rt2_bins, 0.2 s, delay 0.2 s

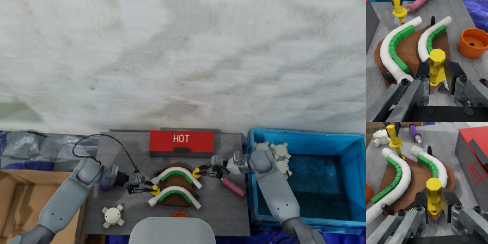R 465 -99 267, 5 84 -55, 100 -6 -1, 19. L 385 86 269, -4 -84 -55, -100 5 0, 19. Camera -16 -6 1555, 49 -2 -87, 0 -100 2

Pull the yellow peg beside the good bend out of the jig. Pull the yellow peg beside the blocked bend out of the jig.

0 137 107 140 88 115 152 255 150 144 142 173 116 111 255
